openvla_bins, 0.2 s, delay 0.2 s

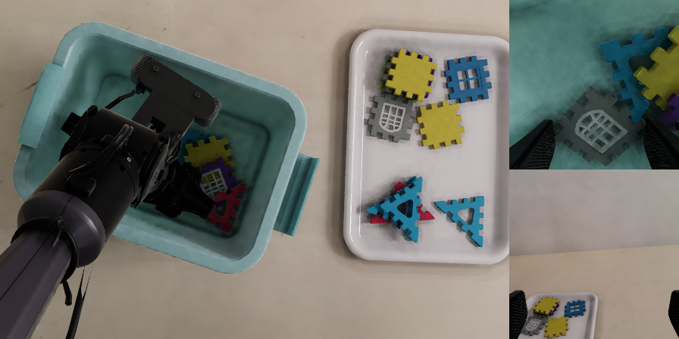R 348 116 523, -8 -98 16, 98 -5 18, 100. L -115 -2 709, -6 4 100, 84 54 3, 63. Camera 729, 7 -5 -100

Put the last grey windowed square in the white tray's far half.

128 128 128 128 128 128 255 142 121 98 131 134 133 144
